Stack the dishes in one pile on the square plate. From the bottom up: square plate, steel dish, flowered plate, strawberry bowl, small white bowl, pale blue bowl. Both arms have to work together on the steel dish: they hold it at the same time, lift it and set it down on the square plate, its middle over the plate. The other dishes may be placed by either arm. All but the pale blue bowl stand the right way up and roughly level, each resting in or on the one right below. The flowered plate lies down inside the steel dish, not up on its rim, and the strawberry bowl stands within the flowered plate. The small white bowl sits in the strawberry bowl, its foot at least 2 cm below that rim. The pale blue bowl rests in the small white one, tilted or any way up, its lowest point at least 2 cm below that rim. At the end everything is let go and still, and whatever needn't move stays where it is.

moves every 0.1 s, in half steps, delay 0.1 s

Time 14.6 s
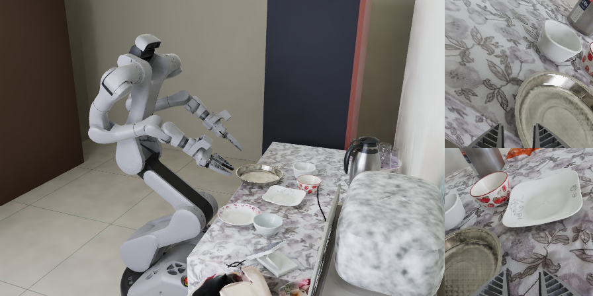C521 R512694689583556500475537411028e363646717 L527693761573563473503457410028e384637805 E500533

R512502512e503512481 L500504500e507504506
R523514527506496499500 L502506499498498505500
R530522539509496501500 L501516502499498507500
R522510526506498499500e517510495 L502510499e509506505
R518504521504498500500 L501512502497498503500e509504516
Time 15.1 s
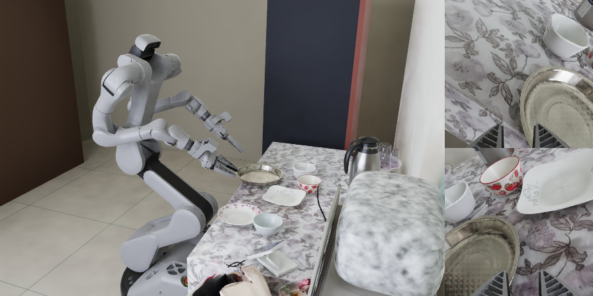C521 R517699696582556505476543413028e367649715 L527696761571565473506457410028e386639804 E500533

R510506513 L502508504
R506502508 L502502504
hold
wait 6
R515508500 L512510493
R530516498 L527522486
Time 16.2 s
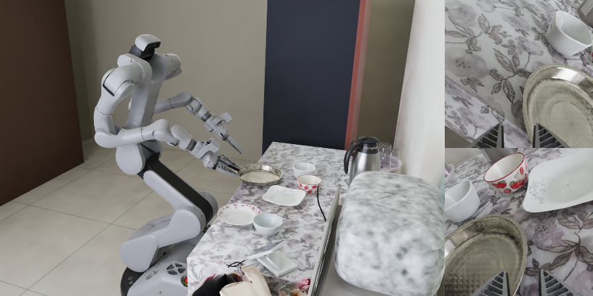C521 R519700698582557507477544413028e370650714 L527697761570566473507456411028e387640806 E500533

R523510497e518514486 L520516491e521520493
R538516492 L531524487
R557532491 L546540476
R568532491 L557544471
R567530489 L558542473e567536515
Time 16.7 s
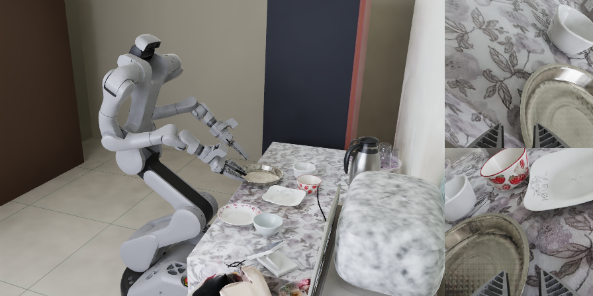C521 R528706699582557507477544413028e378654711 L535705757570566473508456411028e396647804 E500533

R554524490 L546534480e556524524
R544518492e533514475 L536528487
R534514494e524514475 L528522488
R530514494 L524520490
R517508495 L514512492
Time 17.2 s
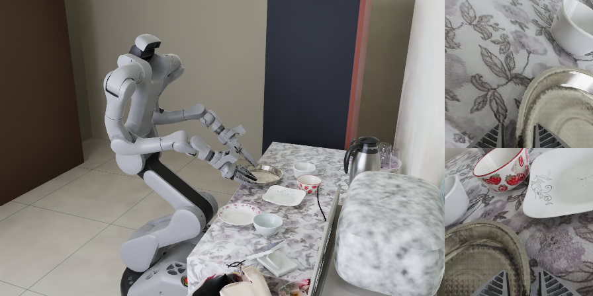C521 R540713698582557507477544413028e388657708 L545713753570566474508456411028e407653806 E500533

R507500497 L505504496e510502509
R504496498 Le506500508
R502496499
R502496499 L497504497
L497504497
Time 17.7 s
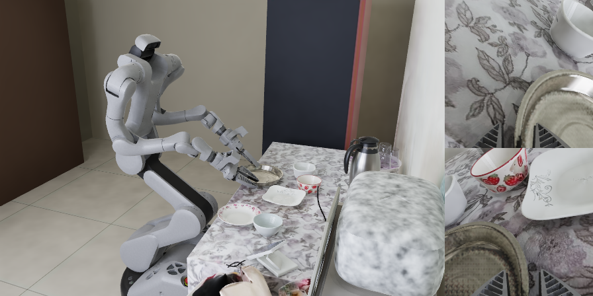C521 R541714698582557507477544413028e389657707 L547713752571565473507456411028e409653807 E500533

L497502499
hold
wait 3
R500500500500500500473 L497502499501500502473
R500500500500500500473 L497500499500500500473
R500500500500500500492 L501496497500500500491
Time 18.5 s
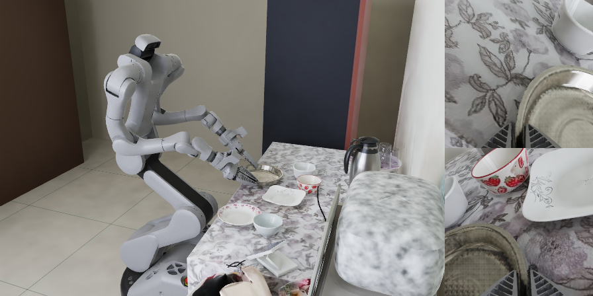C521 R541713698582556507477544413009e389657707 L546714752570566474508456410009e409653806 E500533

R499502498500500500493 L502498499500500500492
R499502498500500500493 L502498499500500500492
L502498499500500500492
R498484496 L502482495
R499468494 L503464492
R505452470501506502493 L517448469499506498492
R509442449503510501493 L529438446499510498492
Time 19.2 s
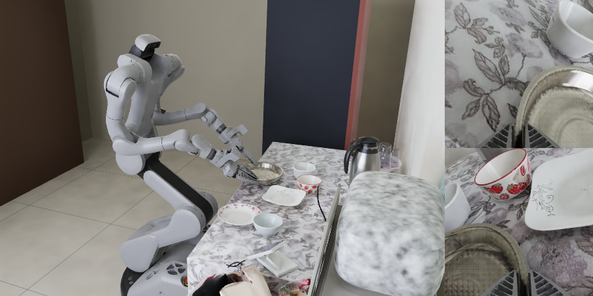C521 R541709696582557506476543413009e390657707 L546710750570567473507456410009e411655805 E500533

R516442426502512499493e531506487 L541440422499512498492
R521450411499514498493e537510475 L549448405499512498492e594532464
R524468398497512499493 L552466393499512498492e601526466
R524484398500512500493 L554482392501514497492
R526494402500512500493 L553492395502512499492
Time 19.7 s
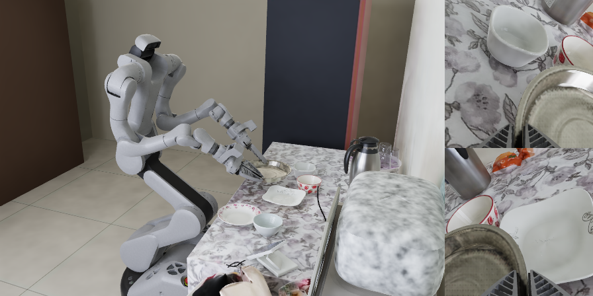C521 R545698674583556497467544417009e399659703 L556699728567566466498456410009e429661796 E500533

R526496404500512500493 L554494397502512499492
R526498402500510500493e541508454 L553494395499512498492
R526496404500510500493e541506448 L553494395499512498492
R526504408499510498493 L547502402499510498492
R526510417499508498493 L543508412499506498492
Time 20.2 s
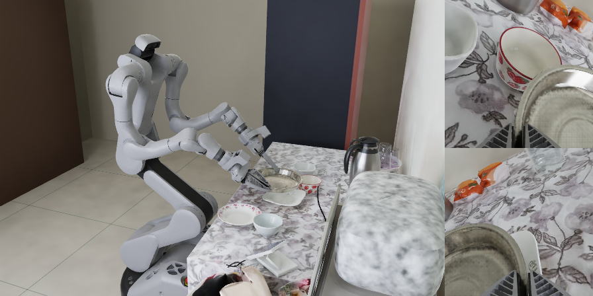C521 R550699651581557489459544420009e408660695 L566699704563566459488456411009e449662785 E500533

R518520445 L529516440
R513522464 L520520461
R506514484 L510512483
R503504497 L507502495
L506496499
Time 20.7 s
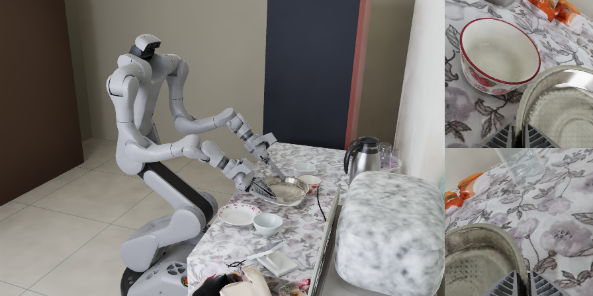C521 R554703638581556486456544422009e413660688 L572704690562566458486456411009e458661780 E500533

L504496500
L504498500
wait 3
R496510500 L497506499
R490518498 L492516497
R490526498 L492522497
R494526501 L496522500
R496516502501500502517 L498514501501500502516
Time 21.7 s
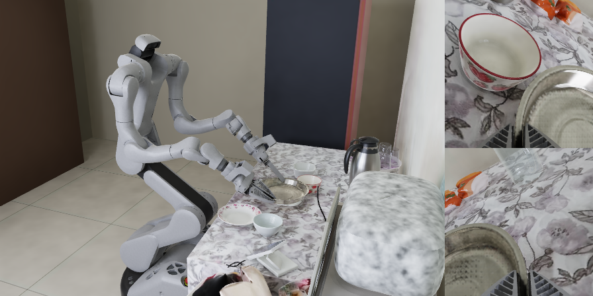C521 R554705637582556486456544422009e412661688 L572706689562566458486456411009e457661780 E500533

R497508503501500502517 L498506501501500502516
R497504503501500502514 L499502503500500500514e507498510
R496504502 L499504503e505500511
L503504507
L500506504
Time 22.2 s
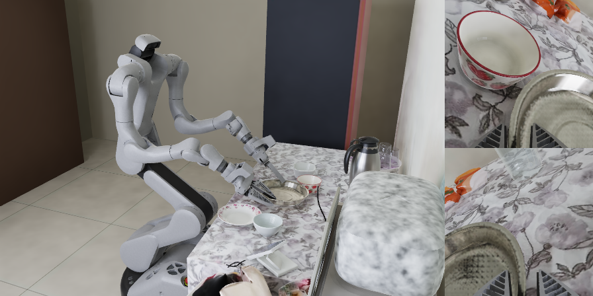C521 R553707638581556486456544422024e411661688 L572706688562565457485456412022e458661782 E500533

L500504504
L500504504
hold
hold
hold
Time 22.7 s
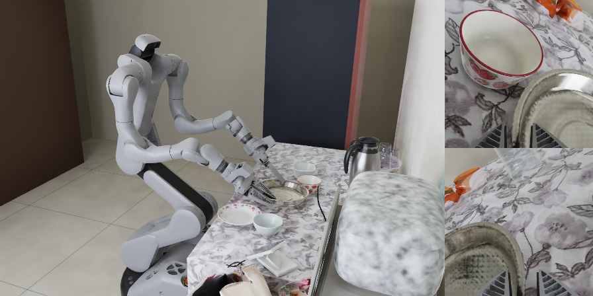C521 R553707638581557486456544422024e411661688 L572707689562566457486456411022e458661782 E500533

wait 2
R493482494 L499482507
R484462487 L496466515
R463452479506500499500 L497448529
R445454473513502499500 L499440539
R416476471524504501500 L510446554
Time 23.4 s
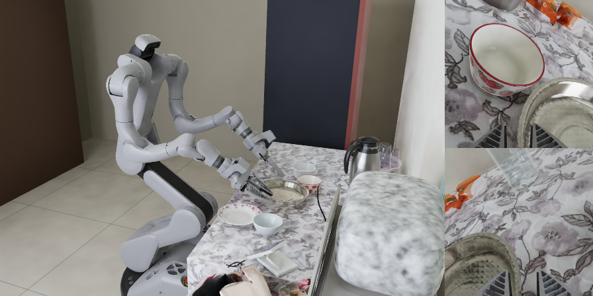C521 R549700635581557487456546423024e411661687 L571702693562566458486456411022e457661782 E500533

R394494471535506500500 L520454563
R386504472539506501500e490504482 L520466552
R388504476542506502500e474508455 L515474535
R384508467538506503500 L507484517
R375510457541506504500 L504490505
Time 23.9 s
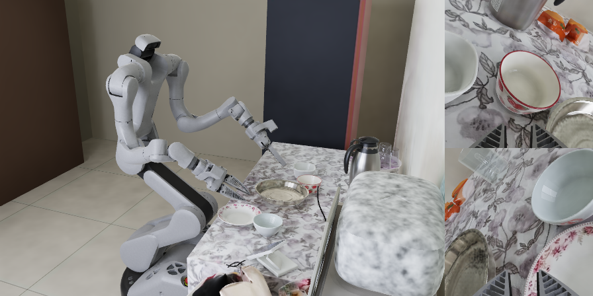C521 R525696628582557501453568443024e409662683 L574693706562566458486456411022e458661785 E500533

R370516455541506504500e403502415 L502494499e511496515
R361518450544508505500e378490413 L502494499e512496517
R369532447540510507500e380480423 L504498505
R387544455534508507500
R420532471524504505500
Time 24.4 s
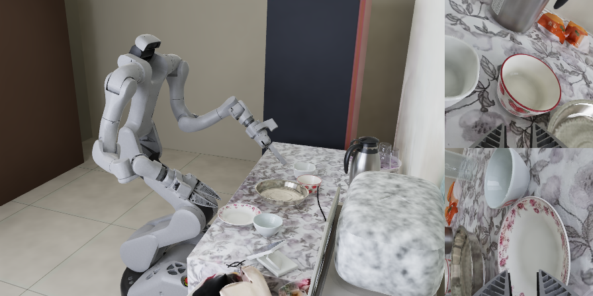C521 R493698618582554519451584477024e385660664 L575692707562566458486456411022e459661787 E500533

R444524480517502504500e440474462
R474510489509502501500e456482478
R486510493
hold
hold
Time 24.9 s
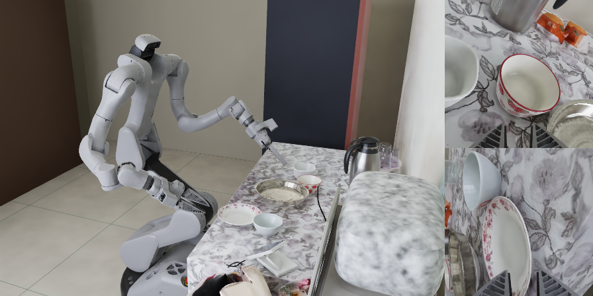C521 R483701615582552523449585487024e375657657 L575691707562566457486456411022e459661787 E500533

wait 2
R515516504
R530530509
R552536515e518504501
R565540520e514502496
R553530508
